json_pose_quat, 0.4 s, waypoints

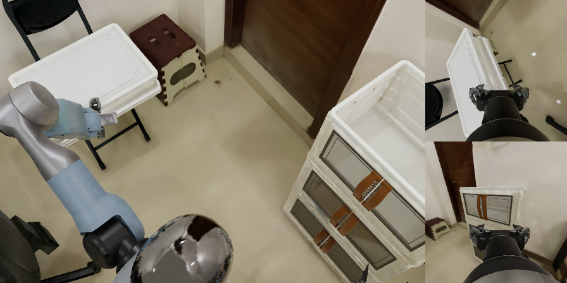R 419 -339 723, 93 24 -28, 25 -97 -1, 104. L 303 734 533, 38 47 -80, -52 -61 -60, 103. Camera -39 -117 1831, 36 31 -88, 65 -76 0
{"right": {"position": [0.419, -0.339, 0.723], "rotation": [0.079, -0.795, -0.100, -0.593], "gripper": 0.104}, "left": {"position": [0.303, 0.734, 0.533], "rotation": [0.301, -0.890, 0.327, -0.102], "gripper": 0.103}}

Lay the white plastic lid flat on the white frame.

{"left": {"position": [0.290, 0.680, 0.529], "rotation": [0.293, -0.892, 0.329, -0.101], "gripper": 0.104}}
